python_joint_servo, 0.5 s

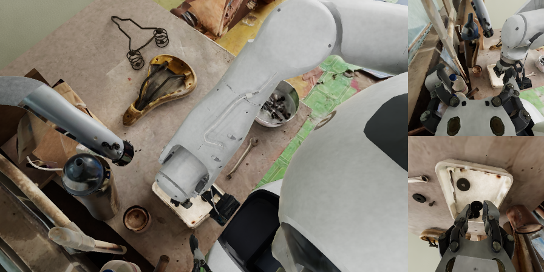R joints 3 -116 -48 -68 -82 -49 -3, 271 133 42, 1 0 -100, -10 100 0, 28. L joints 167 -90 -102 -138 87 -14 27, 186 274 258, 97 -12 -20, -13 -99 -5, 120. Camera 123 225 929, 24 -24 -94, -71 -70 0
right.servo_j([0.050, -2.026, -0.840, -1.184, -1.423, -0.849, -0.051])
right.gripper.move(0.028)
left.servo_j([2.917, -1.575, -1.786, -2.406, 1.522, -0.246, 0.480])
left.gripper.move(0.120)

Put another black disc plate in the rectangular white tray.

right.servo_j([-0.020, -2.027, -0.856, -1.126, -1.465, -0.846, -0.066])
right.gripper.move(0.000)
